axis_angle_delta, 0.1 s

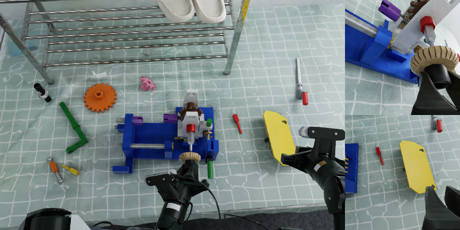R 204 -333 207, 59 -12 -79, -17 -99 3, 19. L 198 -52 121, 84 -35 -41, -5 -81 59, 26. Camera -8 -1 899, 43 -1 -90, -5 -100 -1

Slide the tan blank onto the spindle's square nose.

right position: 0.0 0.0 0.0; rotation: 0.49 0.36 -0.80 0.1; gripper: 1.8
left position: 0.0 -0.3 0.2; rotation: -0.38 -0.88 -0.28 0.7; gripper: 2.5
